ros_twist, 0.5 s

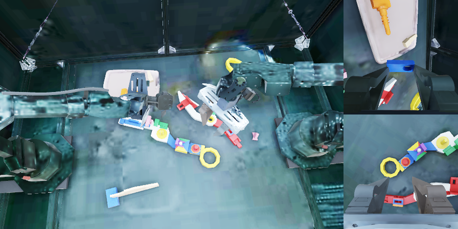R 27 -101 175, -26 19 -95, 83 54 -12, 42. L 205 96 107, 62 -22 -76, 75 -15 65, 41. Camera -168 27 795, 37 -3 -93, -9 -100 -1

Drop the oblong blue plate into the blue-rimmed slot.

right_twist: {linear: {x: -0.040, y: -0.003, z: 0.034}, angular: {x: 0.28, y: 0.91, z: -0.91}}
right_gripper: {position: 0.042}
left_twist: {linear: {x: -0.155, y: -0.086, z: 0.045}, angular: {x: 0.98, y: -0.78, z: -1.56}}
left_gripper: {position: 0.029}
